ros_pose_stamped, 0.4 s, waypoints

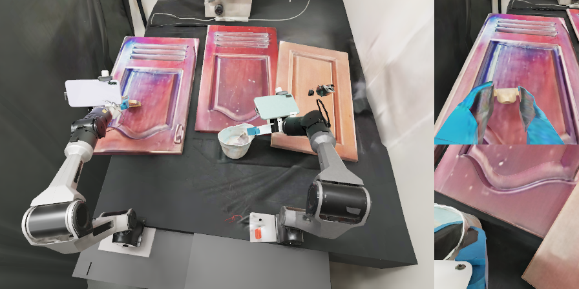R 329 -163 92, 46 42 -78, 34 -90 -28, 7. L 442 322 164, 83 4 -55, 6 -100 1, 24. Camera -160 -35 883, 48 0 -88, -1 -100 -1
right_pose: {position: {x: 0.3287, y: -0.1633, z: 0.0915}, orientation: {x: -0.936, y: -0.127, z: -0.271, w: 0.185}}
right_gripper: {position: 0.0071}
left_pose: {position: {x: 0.4416, y: 0.3220, z: 0.1640}, orientation: {x: -0.880, y: -0.028, z: -0.475, w: 0.010}}
left_gripper: {position: 0.0237}

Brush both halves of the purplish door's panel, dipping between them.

right_pose: {position: {x: 0.3288, y: -0.1631, z: 0.0917}, orientation: {x: -0.936, y: -0.127, z: -0.271, w: 0.186}}
right_gripper: {position: 0.0050}
left_pose: {position: {x: 0.4169, y: 0.3224, z: 0.1529}, orientation: {x: -0.889, y: -0.034, z: -0.457, w: 0.012}}
left_gripper: {position: 0.0000}
